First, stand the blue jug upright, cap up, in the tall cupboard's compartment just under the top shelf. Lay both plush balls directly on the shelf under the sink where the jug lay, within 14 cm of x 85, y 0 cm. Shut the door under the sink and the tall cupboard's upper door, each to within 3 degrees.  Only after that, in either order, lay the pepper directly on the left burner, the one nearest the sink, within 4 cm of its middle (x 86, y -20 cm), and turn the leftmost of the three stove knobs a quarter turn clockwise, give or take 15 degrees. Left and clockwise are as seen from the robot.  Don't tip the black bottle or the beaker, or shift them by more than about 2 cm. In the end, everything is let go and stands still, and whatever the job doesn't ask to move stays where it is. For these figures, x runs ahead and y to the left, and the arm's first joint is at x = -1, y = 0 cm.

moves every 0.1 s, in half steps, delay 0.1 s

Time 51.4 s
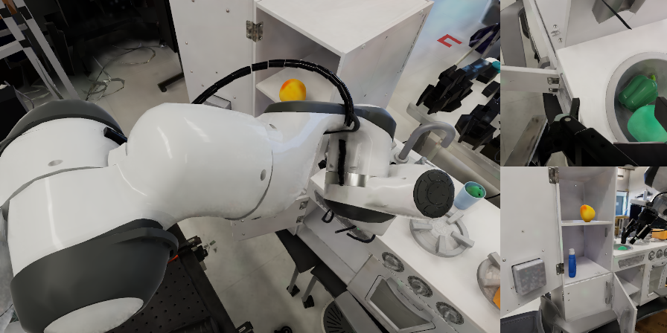C554 R559670358498582557593481532076e458567286

R580504504470484495500
R573504504471486493500
R564508502471490493500
R556508500474490494500
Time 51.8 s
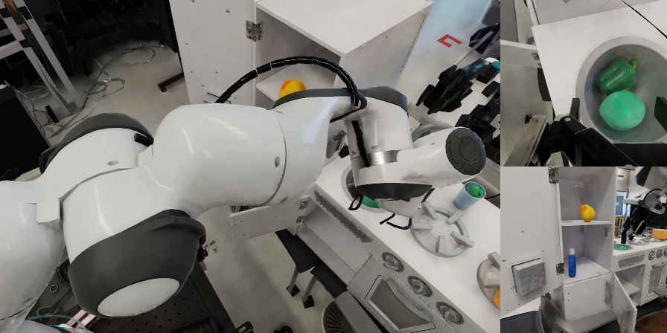C554 R569668359497590543590483540076e463576291

R548506500476492495500
R541506500479494496500
R536508498479496496500
R532508498479496496500
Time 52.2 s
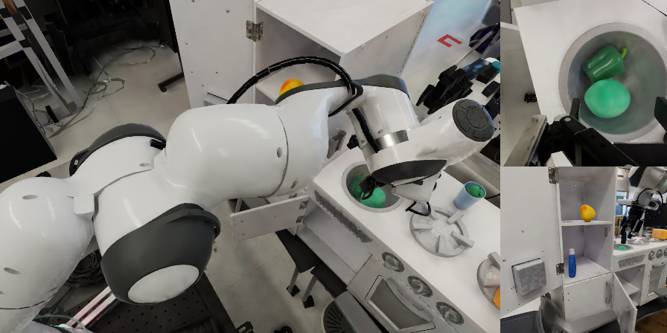C554 R575668359499595532588485544076e466584295

R529506497479496496500
R529506497481496495500
R526506496483496496500
R519508494488496498500
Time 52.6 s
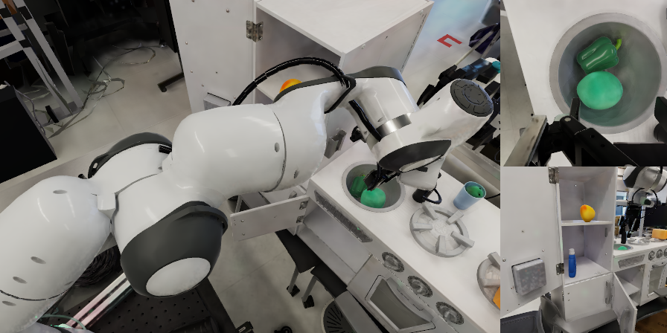C554 R578668360502597523588487546076e467590298

R514510492493498499500
R509510490
R506508489
R504506490
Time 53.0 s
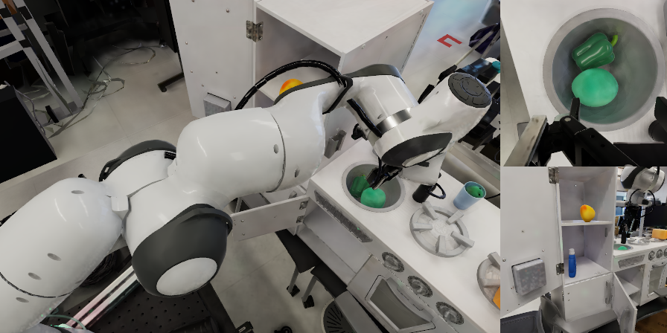C554 R580668360503598520588488547076e468595299

R502504490
R501504493
R500502496
hold
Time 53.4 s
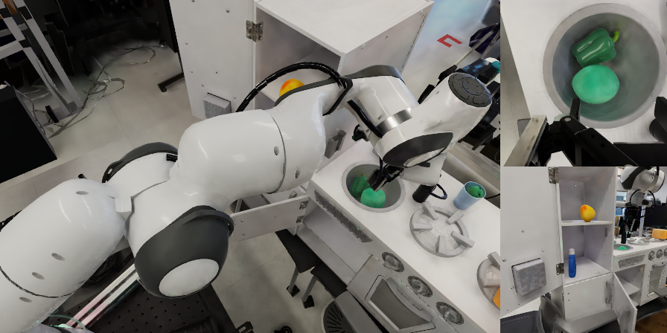C554 R581669359503598519587488547076e469596299

hold
hold
hold
hold
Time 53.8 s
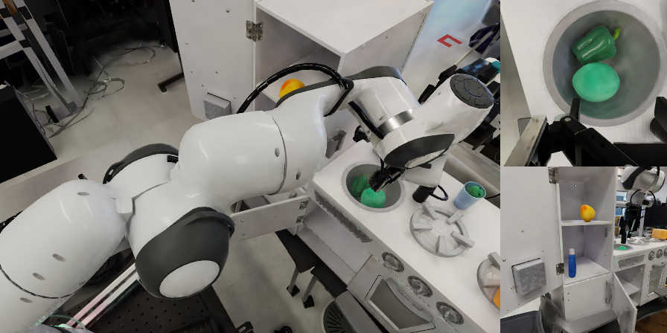C554 R581669359503598519587489547076e469596299

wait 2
R494530502499498503500
R490558502
R490580502497498503500
R492596506497498503500e508542508
R496602512
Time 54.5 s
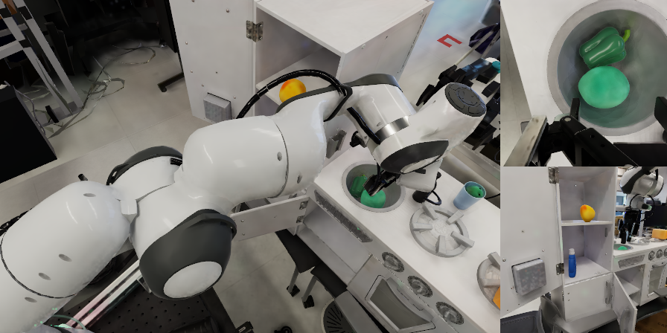C554 R579676359500598518587492548076e470599299

R503582512
R507562512
R511544511
R510530509
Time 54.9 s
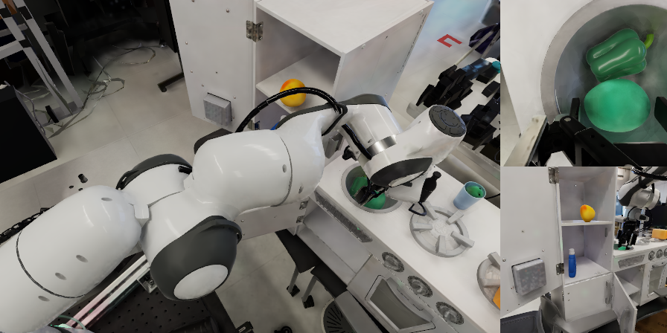C554 R577688360498598517587494548076e471604300

R512524508
R512526508
R510528509
R510524509
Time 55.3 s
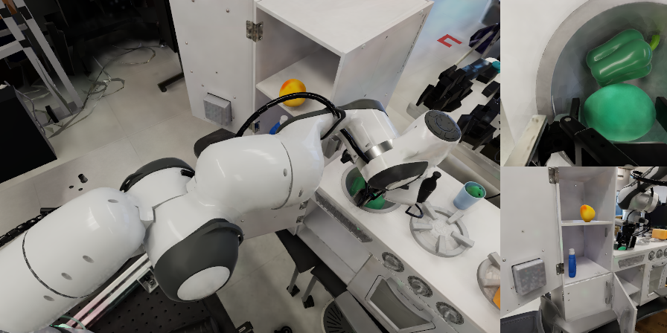C554 R577691360498598517587494548076e471607301

R509518507
R508512503
R508510503
R507510501498500496460e501512502
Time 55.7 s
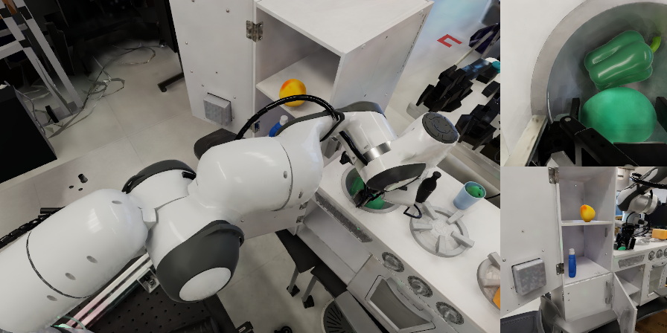C554 R578693361498598517587493548076e471608301

R507510501498500496460
R507510501498500496460
R505508502499500498460
R504508500499500498460
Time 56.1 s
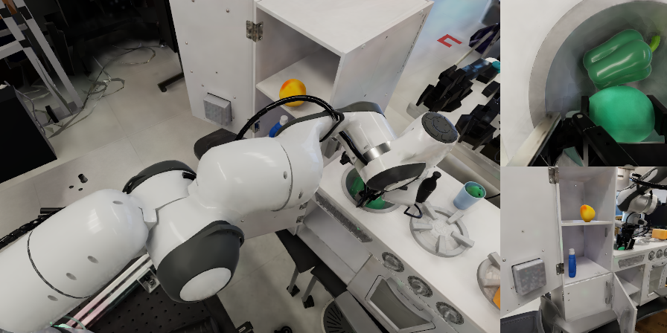C554 R578693361499599517587492549059e471608301

R503508501499500498460
R503508501500500500460
R503508501
R502508499
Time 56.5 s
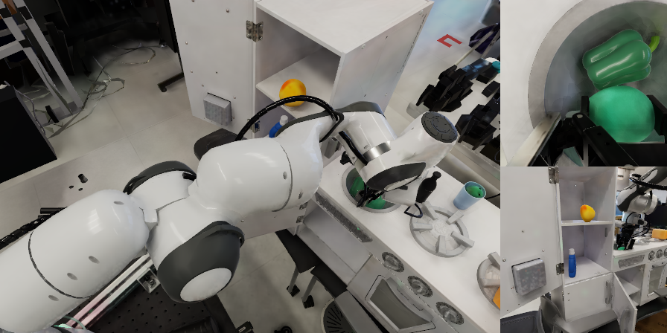C554 R579693361499599517587492549059e471609301

R499510498
R498510496
R499480492
R498452486
R493420479
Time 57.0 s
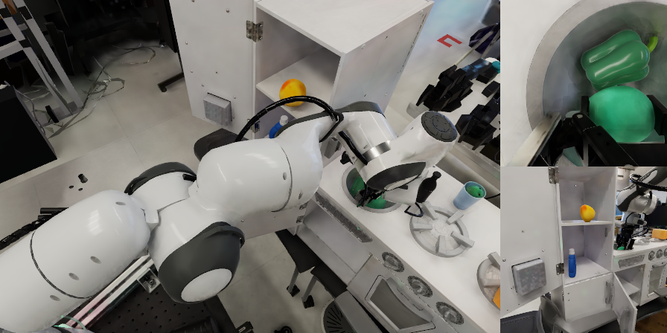C554 R579693362500598517587491549059e471609301

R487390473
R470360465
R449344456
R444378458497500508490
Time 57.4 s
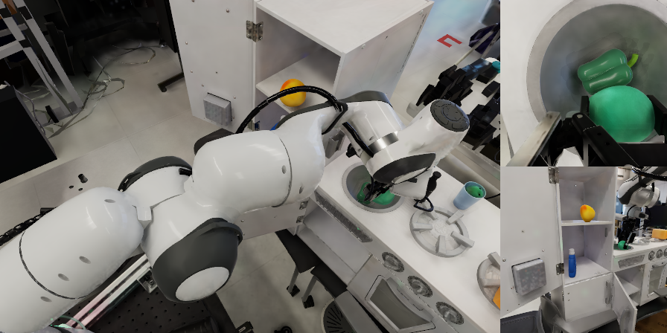C554 R581682361503598519587488548059e470603300

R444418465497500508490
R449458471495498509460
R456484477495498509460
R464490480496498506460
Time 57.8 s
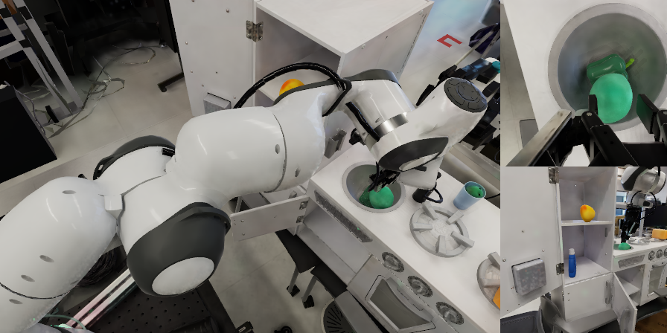C554 R579670358502598519587489548042e468592299

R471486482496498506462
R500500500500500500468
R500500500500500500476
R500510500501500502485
